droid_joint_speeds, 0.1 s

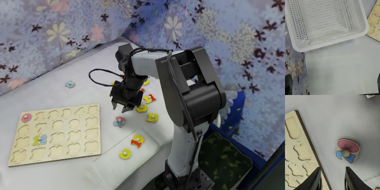R joints -11 93 61 -44 -18 39, 333 -241 75, 28 27 -92, -68 -62 -39, 29. L joints 13 76 98 -85 6 11, 267 275 314, 48 1 -88, 1 -100 0, 98. Camera -130 6 707, 54 -41 -74, -61 -80 0

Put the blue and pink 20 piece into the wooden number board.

[0.14, 0.29, 0.33, -0.36, 0.27, -0.48, 0.71, 0.00, 0.00, 0.00, 0.00, 0.00, 0.00, 0.00]
